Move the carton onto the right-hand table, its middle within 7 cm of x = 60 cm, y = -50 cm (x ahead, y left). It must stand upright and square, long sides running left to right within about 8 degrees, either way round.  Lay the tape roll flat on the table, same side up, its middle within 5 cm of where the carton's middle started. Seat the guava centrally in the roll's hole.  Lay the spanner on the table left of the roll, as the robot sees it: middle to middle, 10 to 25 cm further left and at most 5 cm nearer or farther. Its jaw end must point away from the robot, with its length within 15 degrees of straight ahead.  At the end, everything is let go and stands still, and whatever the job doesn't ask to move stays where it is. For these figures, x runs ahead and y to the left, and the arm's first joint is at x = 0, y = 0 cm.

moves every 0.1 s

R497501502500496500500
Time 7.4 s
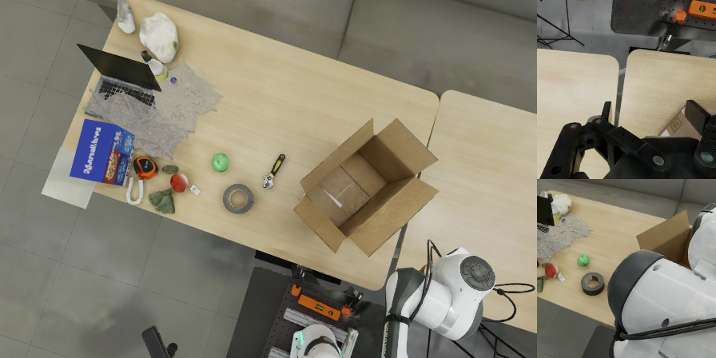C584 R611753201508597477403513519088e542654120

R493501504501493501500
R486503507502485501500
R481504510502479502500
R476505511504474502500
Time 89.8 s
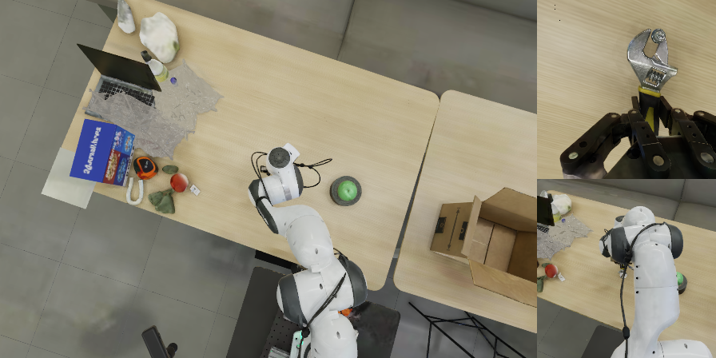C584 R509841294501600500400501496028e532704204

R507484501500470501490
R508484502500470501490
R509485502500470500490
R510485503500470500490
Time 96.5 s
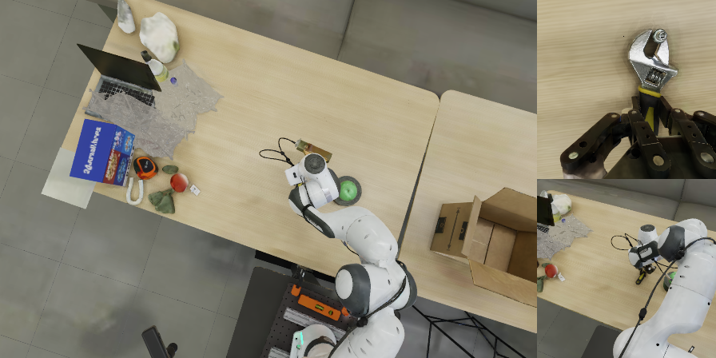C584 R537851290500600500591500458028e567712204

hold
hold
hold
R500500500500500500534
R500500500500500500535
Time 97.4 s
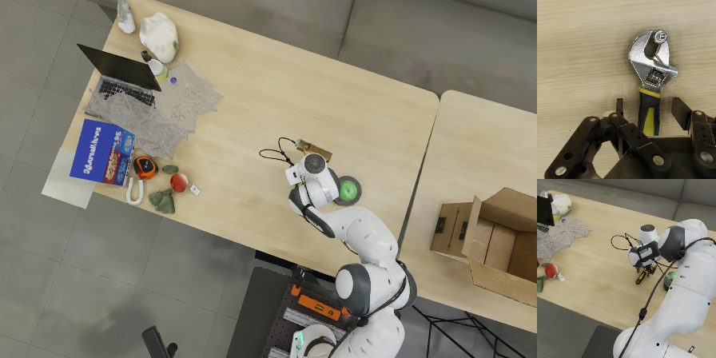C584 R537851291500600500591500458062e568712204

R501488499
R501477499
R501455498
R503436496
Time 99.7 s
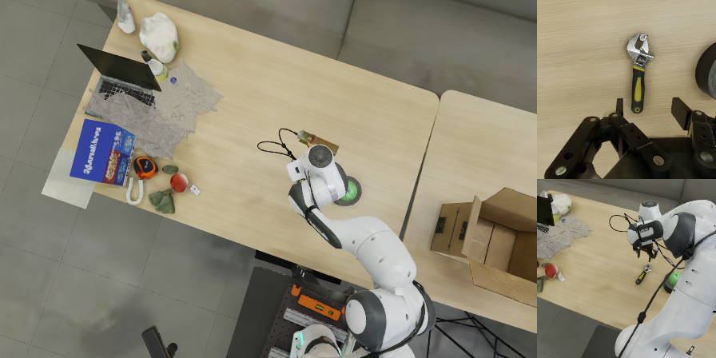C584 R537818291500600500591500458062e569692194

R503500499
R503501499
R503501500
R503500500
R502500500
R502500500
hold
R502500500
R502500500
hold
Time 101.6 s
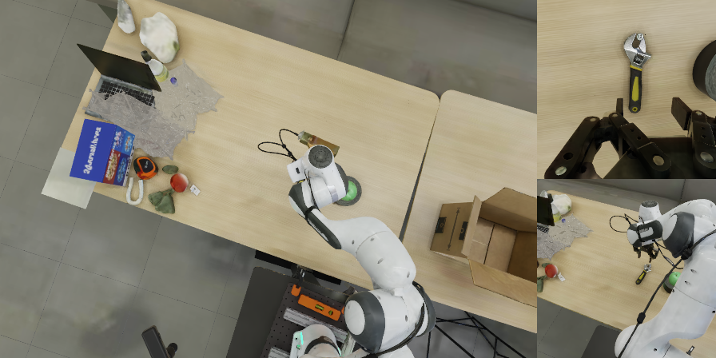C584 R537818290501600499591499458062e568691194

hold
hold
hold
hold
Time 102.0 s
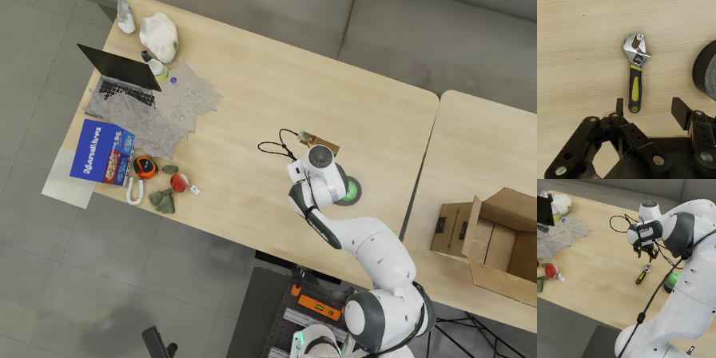C584 R537818290501600499591499458062e568691194

hold
hold
hold
hold
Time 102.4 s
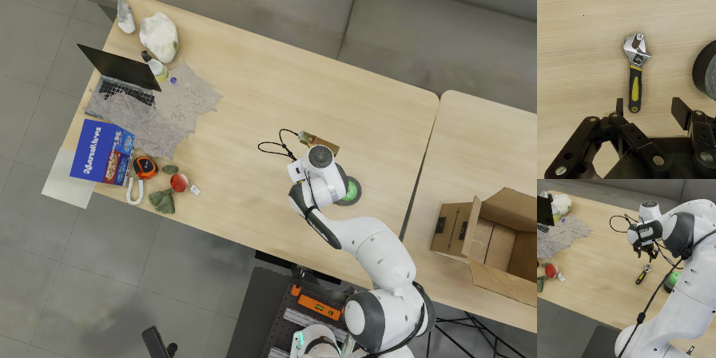C584 R537818290501600499591499458062e568691194

hold
hold
hold
hold
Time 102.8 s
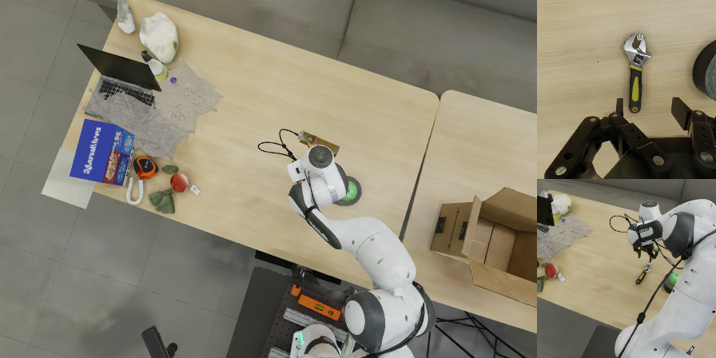C584 R537818290501600499591499458062e568691194

done
